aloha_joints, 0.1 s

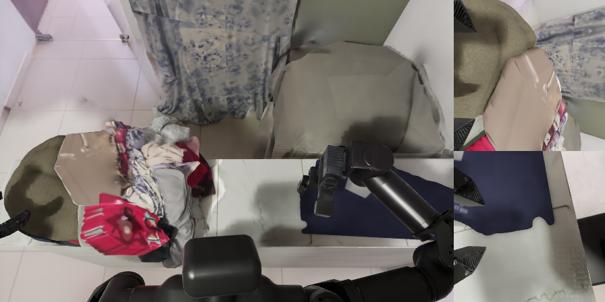R joints 76 -103 -82 -114 -1 -42 89, 349 -306 117, 2 0 -100, 22 98 0, 55. L joints 41 54 96 -117 23 65 -93, 268 559 301, 70 -38 -60, -46 -89 2, 103. Camera 20 -28 1103, 45 1 -89, 0 -100 -1
[0.723, 0.949, 1.678, -2.039, 0.399, 1.134, -1.628, 1.00, 1.325, -1.792, -1.424, -1.981, -0.011, -0.730, 1.553, 0.53]

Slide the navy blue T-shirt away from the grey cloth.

[0.723, 0.949, 1.678, -2.039, 0.399, 1.134, -1.628, 1.00, 1.404, -1.859, -1.387, -1.947, 0.123, -0.790, 1.428, 0.52]
